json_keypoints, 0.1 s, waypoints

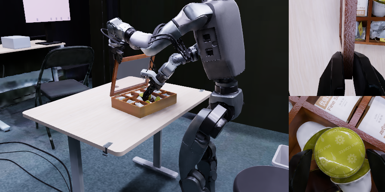R 287 54 54, 59 22 -77, 38 -92 3, 58. L 354 167 228, 23 -33 -91, -96 9 -28, 10. Camera -450 1014 470, 58 -75 -33, -79 -61 0
{"right": {"points": [216.3, 27.1, 146.6, 272.6, 89.5, 52.5, 302.3, 17.7, 54.8]}, "left": {"points": [326.7, 206.9, 337.2, 340.2, 168.2, 223.4, 368.5, 165.4, 231.6]}}

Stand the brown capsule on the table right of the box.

{"right": {"points": [214.5, 25.1, 166.3, 272.7, 81.6, 72.0, 297.9, 20.5, 74.1]}, "left": {"points": [327.6, 206.8, 338.2, 344.3, 167.5, 225.6, 363.5, 165.6, 230.9]}}
